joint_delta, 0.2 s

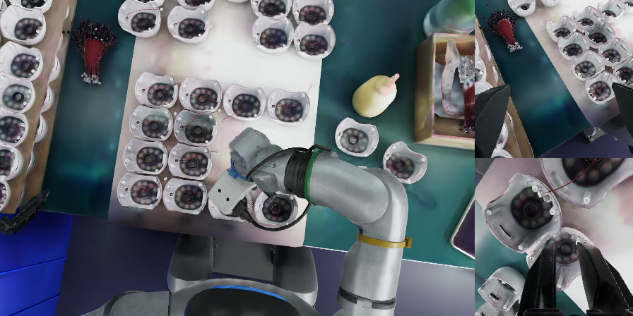R joints -112 -22 103 0 33 27 70, 217 -12 65, -17 -19 -97, 62 74 -26, 18. L joints 51 70 90 -6 -40 49 -84, 163 344 225, 72 -39 -58, -46 -89 3, 82. Camera 146 26 853, 14 2 -99, 13 -99 0

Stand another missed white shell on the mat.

R489539482488511545517501
